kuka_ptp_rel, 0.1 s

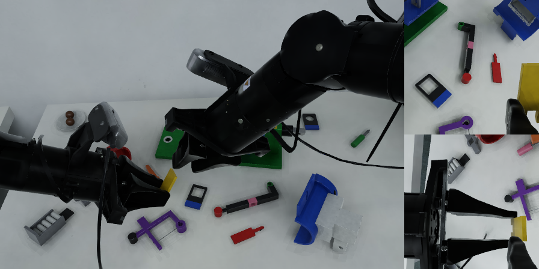R joints 43 98 -76 33 45 14, 273 55 206, 11 62 -77, 20 -78 -60, 23. L joints -3 87 -40 -73 56 106, 261 104 154, 20 -78 -59, -90 -39 22, 21. Camera -12 20 547, 69 4 -72, 0 -100 -5

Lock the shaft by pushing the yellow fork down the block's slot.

R: PTP_REL {A1 0.29, A2 0.61, A3 -0.06, A4 0.21, A5 -0.63, A6 -0.15}
R: GRIP(22.9)
L: GRIP(10.0)
